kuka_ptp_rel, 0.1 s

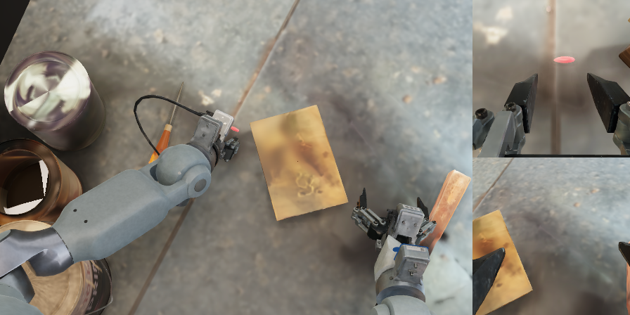R joints -90 69 23 115 21 -28 7, 427 -208 238, 81 12 -57, 14 -99 -1, 101. L joints 52 -64 14 -79 -53 31 -30, 492 146 52, 54 -7 -84, -13 -99 0, 46. Camera 136 3 1329, 24 8 -97, 31 -95 0

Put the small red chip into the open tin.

L: PTP_REL {A1 -0.34, A2 -0.27, A3 0.17, A4 0.72, A5 0.04, A6 -0.17, A7 0.23}
L: GRIP(45.9)
